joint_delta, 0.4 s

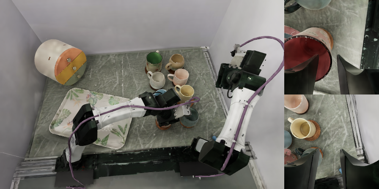R joints -30 67 80 -60 -11 -12, 256 -422 284, 68 -16 -72, -24 -97 -1, 39. L joints -70 122 106 -45 10 18, 154 -171 121, 0 -52 -85, -100 0 0, 34. Camera -140 -40 909, 50 -2 -87, -7 -100 -2

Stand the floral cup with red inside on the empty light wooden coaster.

R500500500500500500501 L514425570382474451502
